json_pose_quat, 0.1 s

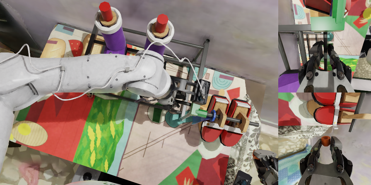R 300 -375 216, 64 28 -72, 71 15 69, 29. L 392 -84 210, 3 -47 -88, -100 -5 0, 12. Camera 221 -5 960, 21 7 -98, 30 -95 0
{"right": {"position": [0.300, -0.375, 0.216], "rotation": [0.179, 0.565, 0.735, 0.329], "gripper": 0.029}, "left": {"position": [0.392, -0.084, 0.210], "rotation": [0.167, 0.704, -0.667, 0.177], "gripper": 0.012}}

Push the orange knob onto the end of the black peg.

{"right": {"position": [0.333, -0.378, 0.233], "rotation": [0.218, 0.550, 0.722, 0.358], "gripper": 0.000}, "left": {"position": [0.392, -0.083, 0.210], "rotation": [0.166, 0.704, -0.667, 0.178], "gripper": 0.000}}
